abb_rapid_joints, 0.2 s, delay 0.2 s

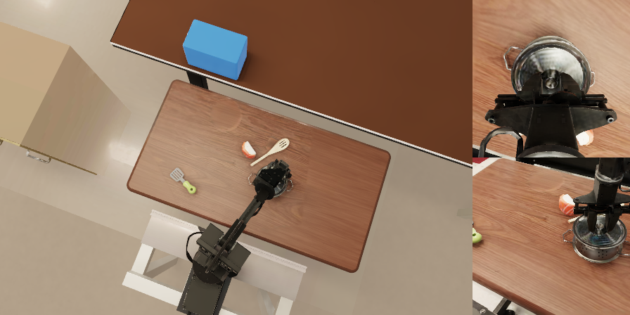R joints -17 10 24 2 58 -46, 280 -87 56, 1 1 -100, -45 89 0, 20. Camera 115 -35 1076, 19 7 -98, 32 -95 0
MoveAbsJ [-16.6,9.6,24.4,1.9,58.2,-45.6], vmax, fine, tool0;
g_MoveTo 20.1;

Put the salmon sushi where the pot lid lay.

MoveAbsJ [-15.6,8.1,22.6,1.3,60.8,-45.3], vmax, fine, tool0;
g_MoveTo 33.0;
